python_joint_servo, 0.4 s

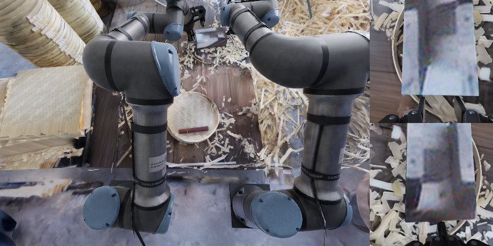R joints -84 -144 -59 -55 107 -92, 859 -205 51, 18 32 -93, 96 13 23, 0. L joints -94 -141 -65 -47 76 77, 834 -12 43, 25 -26 -93, -97 -13 -22, 40. Camera 69 -12 769, 34 4 -94, 3 -100 -4
right.servo_j([-1.459, -2.510, -1.026, -0.958, 1.869, -1.599])
right.gripper.move(0.000)
left.servo_j([-1.648, -2.468, -1.136, -0.825, 1.333, 1.352])
left.gripper.move(0.040)

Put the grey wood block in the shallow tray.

right.servo_j([-1.457, -2.512, -1.029, -0.956, 1.867, -1.597])
left.servo_j([-1.651, -2.470, -1.132, -0.824, 1.334, 1.349])
